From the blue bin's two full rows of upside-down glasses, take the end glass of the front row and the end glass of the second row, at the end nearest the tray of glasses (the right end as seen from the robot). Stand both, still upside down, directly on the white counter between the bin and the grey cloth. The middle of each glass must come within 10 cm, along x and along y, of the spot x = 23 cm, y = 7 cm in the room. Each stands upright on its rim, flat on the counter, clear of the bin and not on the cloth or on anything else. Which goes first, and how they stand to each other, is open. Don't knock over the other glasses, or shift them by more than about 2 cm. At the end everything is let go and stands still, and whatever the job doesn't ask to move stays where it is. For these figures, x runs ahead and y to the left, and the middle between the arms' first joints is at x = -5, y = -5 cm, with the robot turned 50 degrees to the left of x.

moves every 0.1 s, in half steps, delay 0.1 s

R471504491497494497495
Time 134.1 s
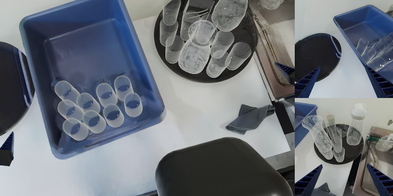C575 R599689335451559564579499561104e642656228 L397688278507558581599502490104e416653162

R443506480494488492495
R443506480494486492500
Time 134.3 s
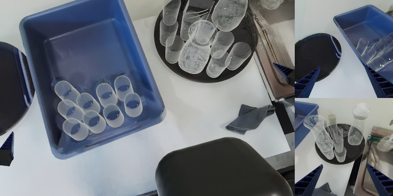C575 R595689334451561562578498563101e642655228 L397688278507558581599502490104e416653162

R443508480494486492493
R438510478492486491494
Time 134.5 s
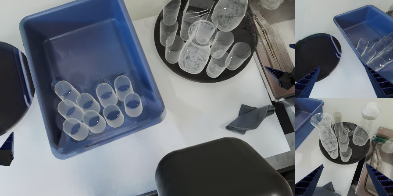C575 R590690333450563560575497566100e643653230 L397688278507558581599502490104e416653162

R438508477494486492500
R438508478495486490494
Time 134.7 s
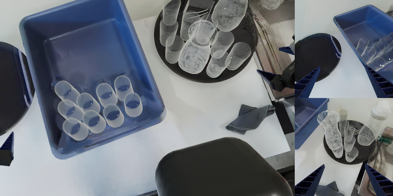C575 R584691330449566555572497570094e643650233 L397688278507558581599502490104e416653162

R432508477493484489494
R436506478494484492500
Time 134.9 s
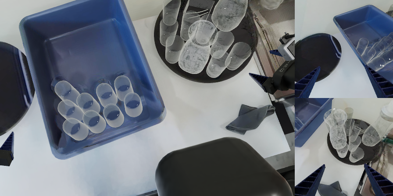C575 R576692328449570550567496574090e643646237 L397688278507558581599502490104e416653162

R439506479494486492494
R436508478494484492494
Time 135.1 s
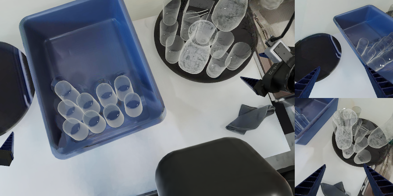C575 R570692325448572546563496577087e643642242 L397688278507558581599502490104e416653162

R439506479494484492500
R439508479495486490494
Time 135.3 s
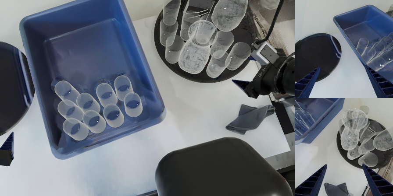C575 R563693323448575541559496581083e642638248 L397688278507558581599502490104e416653162

R434508477495486490494
R438508477494486492500
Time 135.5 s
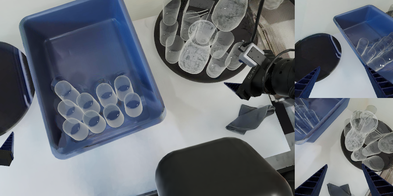C575 R557694321449578537555496584079e640632254 L397688278507558581599502490104e416653162

R439506479494486492494
R436508478492484491494
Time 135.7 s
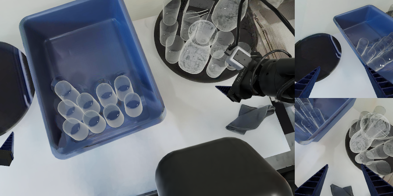C575 R552694319449579534552496586077e638627259 L397688278507558581599502490104e416653162

R441506480492486491500
R443506482494488492494
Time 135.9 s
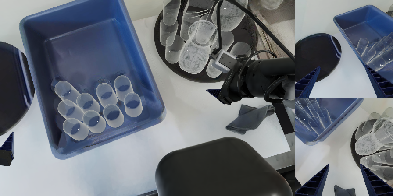C575 R543695316450582527545498589072e631619267 L397688278507558581599502490104e416653162

R437506480495486490494
R441506482494486492500
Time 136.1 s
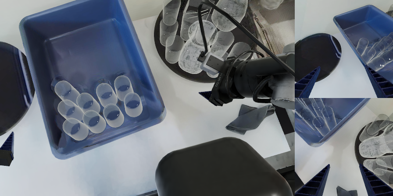C575 R537696314452585523541498591068e625613272 L397688278507558581599502490104e416653162

R440506483496488492500
R436508482496490492500
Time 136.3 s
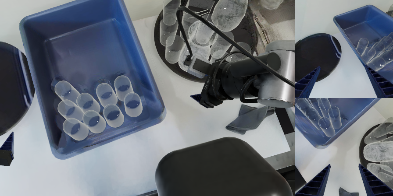C575 R532697312453586520537499593067e619609276 L397688278507558581599502490104e416653162

R438508483495490494500
R440510485499494497500
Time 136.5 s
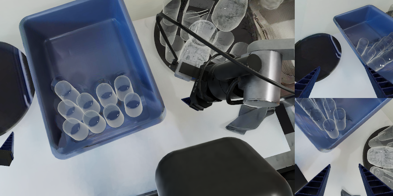C575 R524698309455588516532500595067e609604281 L397688278507558581599502490104e416653162

R436510484
R441510482
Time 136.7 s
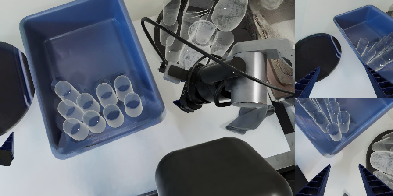C575 R519699308456588515532500595067e603602284 L397688278507558581599502490104e416653162

R440512485
R439516487
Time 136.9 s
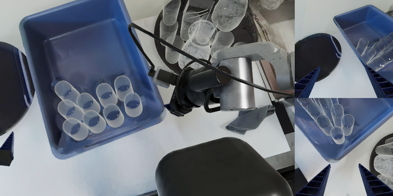C575 R512700306456589515531500595067e594600286 L397688278507558581599502490104e416653162

R443516488
R466508494
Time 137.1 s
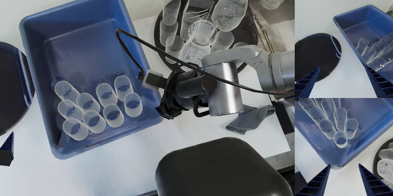C575 R506702304456588515531500595067e587599288 L397688278507558581599502490104e416653162

R473512498
R473518500
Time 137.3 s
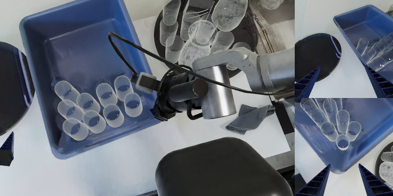C575 R502703304456588515531500595067e582598288 L397688278507558581599502490104e416653162

R477518499
R483514501
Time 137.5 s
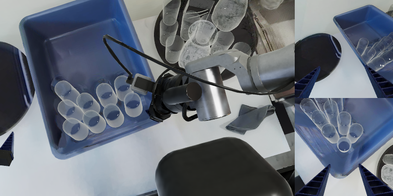C575 R499705303455588515531500595067e579599289 L397688278507558581599502490104e416653162

R485512500e490516513
R487510500e495518515
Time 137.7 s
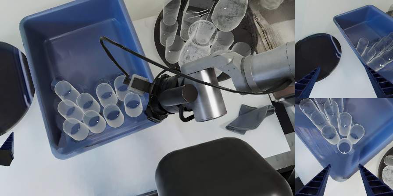C575 R498706303456588515531499595067e577599290 L397688278507558581599502490104e416653162

R490508499
R489506501
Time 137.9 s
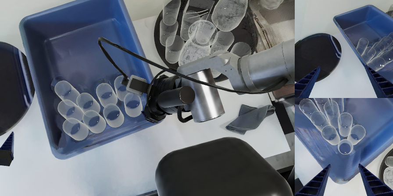C575 R497707303455588515531500595067e576601291 L397688278507558581599502490104e416653162

R489506501
R489506501
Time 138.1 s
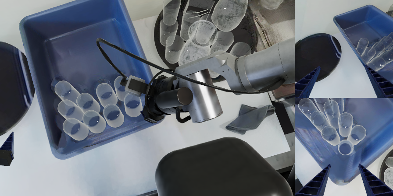C575 R496708303456588515531500595067e575601291 L397688278507558581599502490104e416653162

R492506500e502518513
R496502501e507516513
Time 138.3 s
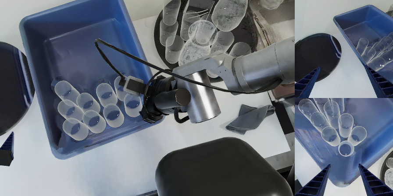C575 R495709303456588515531499595067e574601291 L397688278507558581599502490104e416653162

R498500499
hold
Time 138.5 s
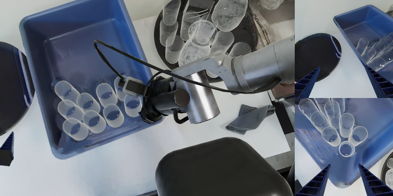C575 R495709303456588515530500595067e574603293 L397688278507558581599502490104e416653162

hold
hold
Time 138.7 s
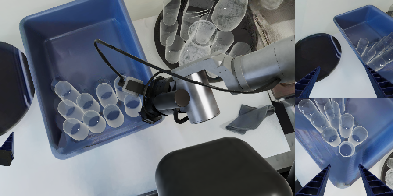C575 R495709303456588515531500595067e574604293 L397688278507558581599502490104e416653162

R491520510
R485540516
R485554516
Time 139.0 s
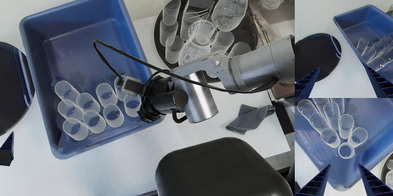C575 R494710304455588515531499595067e573604293 L397688278507558581599502490104e416653162

R483552516e480552529
R482548511e487556529
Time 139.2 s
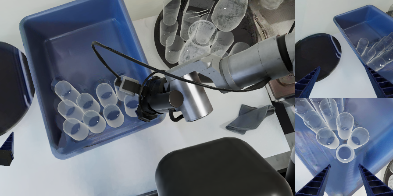C575 R491717306455588515530499595067e569609296 L397688278507558581599502490104e416653162

R481540507
R484532505
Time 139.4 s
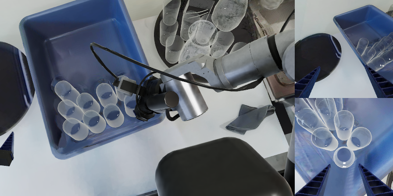C575 R490722307456588515531499595067e568614299 L397688278507558581599502490104e416653162

R491518503
R493514502e508532515
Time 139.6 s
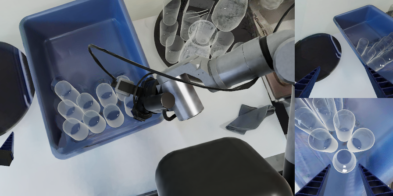C575 R488724307455588515531499595067e566616300 L397688278507558581599502490104e416653162

R492516504e511540518
R492516504
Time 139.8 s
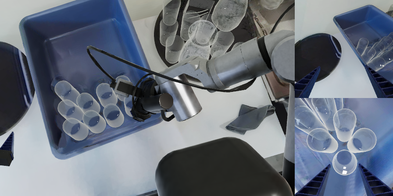C575 R487726307456588515530499595067e566619301 L397688278507558581599502490104e416653162

R492512504
R493510502
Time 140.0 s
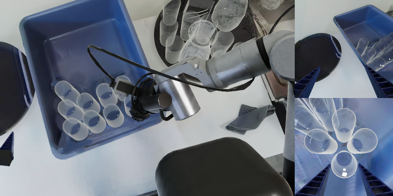C575 R487727308455588515531500595067e567621302 L397688278507558581599502490104e416653162

R496510501e508526509
R496510501e511532512
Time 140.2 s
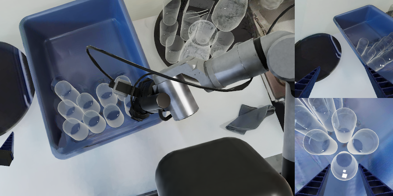C575 R486728308456588515531499595067e566623303 L397688278507558581599502490104e416653162

R495510503
R494506505
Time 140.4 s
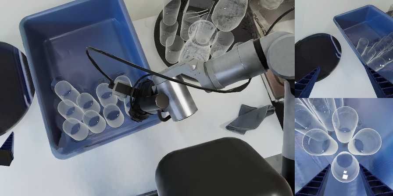C575 R486729308456588515531500595067e567626304 L397688278507558581599502490104e416653162

R497504501
hold
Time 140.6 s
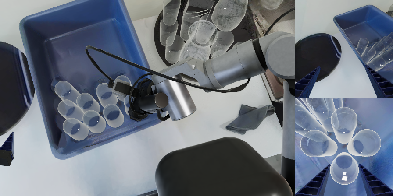C575 R485730308455588515531500595067e567627304 L397688278507558581599502490104e416653162

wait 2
R500500500500500500492
R500500500500500500492
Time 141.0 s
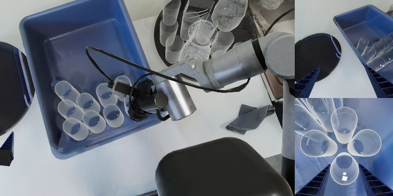C575 R485730308455588515531500595067e567627304 L397688278507558581599502490104e416653162

R500500500500500500484
R500500500500500500484e508510502
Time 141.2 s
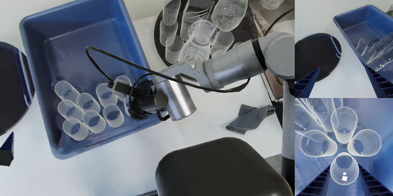C575 R485730308455588515531500595056e567627304 L397688278507558581599502490104e416653162

R500500500500500500484e508510502
R502500501497502501484
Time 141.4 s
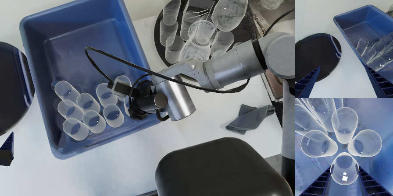C575 R485730308455588515531500595052e567628304 L397688278507558581599502490104e416653162

R502500501498502499492
R502500501500500500492
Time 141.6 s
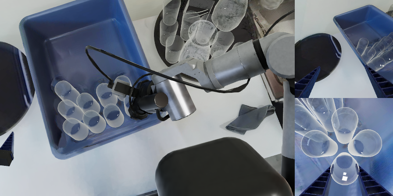C575 R485730308455588514531500595052e568628304 L397688278507558581599502490104e416653162

R502500501500500500492
hold
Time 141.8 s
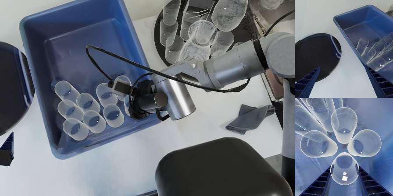C575 R485730308455588515531500595052e568628304 L397688278507558581599502490104e416653162

hold
R503478497
R506454495
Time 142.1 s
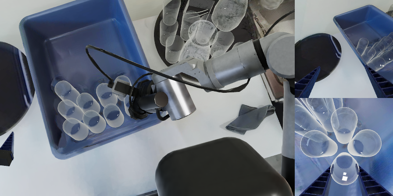C575 R485730308455588515531500595052e568628304 L397688278507558581599502490104e416653162

R505420497
R509400497
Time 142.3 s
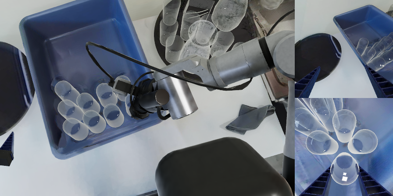C575 R487724307456589514532501595052e570624303 L397688278507558581599502490104e416653162

R515392500
R520394502e552460481
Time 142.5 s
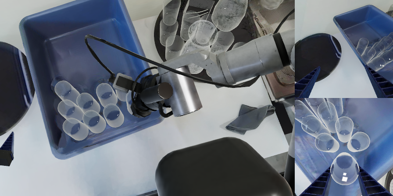C575 R488717307456589514532501595052e573620302 L397688278507558581599502490104e416653162

R524396503e555464479
R524396503
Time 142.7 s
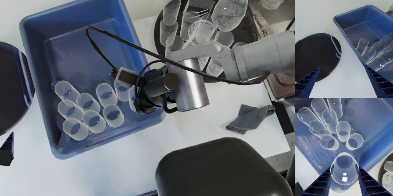C575 R490706307456589514532501595052e578615300 L397688278507558581599502490104e416653162

R511436504
R499478502
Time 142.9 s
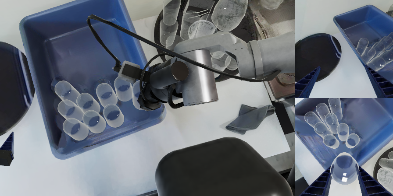C575 R493694307456589514531501595052e584611297 L397688278507558581599502490104e416653162

hold
hold
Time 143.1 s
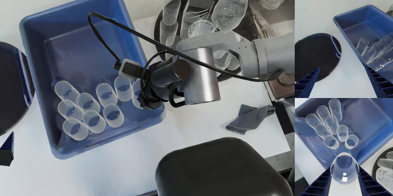C575 R493693308455588514531501595052e584611297 L397688278507558581599502490104e416653162

R528498504
R555498506
R567500508
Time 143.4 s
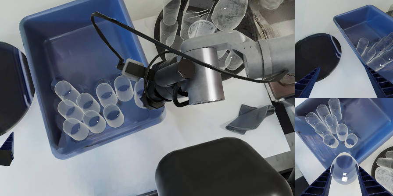C575 R497693308455588514531500595052e588611296 L397688278507558581599502490104e416653162

R565502506
R567502508
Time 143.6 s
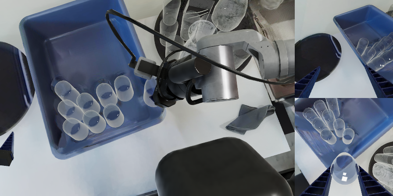C575 R504693309455588514531500595052e595611294 L397688278507558581599502490104e416653162

R567502506
R565506506
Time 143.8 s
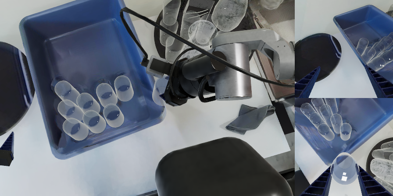C575 R509693310455588514531500595052e600612293 L397688278507558581599502490104e416653162

R563510505
R561524506
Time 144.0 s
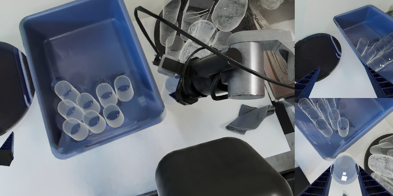C575 R516693311455588515531500595052e607613290 L397688278507558581599502490104e416653162

R555534505
R543546503
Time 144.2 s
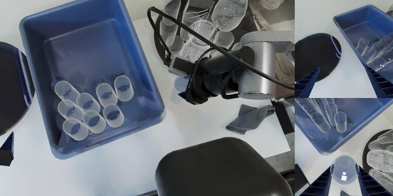C575 R524696312455588515531500595052e613615287 L397688278507558581599502490104e416653162

R535554502
R525562499
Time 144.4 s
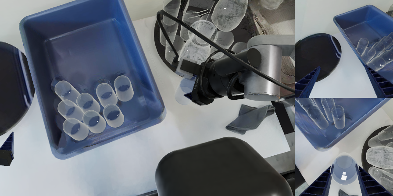C575 R528701312455588515531500595052e616617285 L397688278507558581599502490104e416653162

R517564499
R508566496
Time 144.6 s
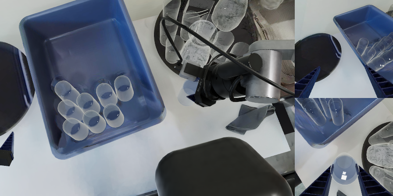C575 R530707313455588515531500595052e617619285 L397688278507558581599502490104e416653162

R504568495
R502562494
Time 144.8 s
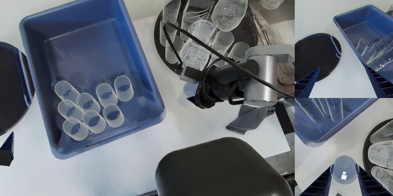C575 R531714313455588515532500595052e616622287 L397688278507558581599502490104e416653162

R501550496
R500540500
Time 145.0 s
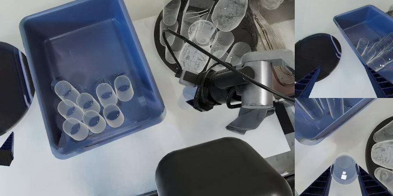C575 R531720312455588515531500595052e615624289 L397688278507558581599502490104e416653162

R500522500
R500518500
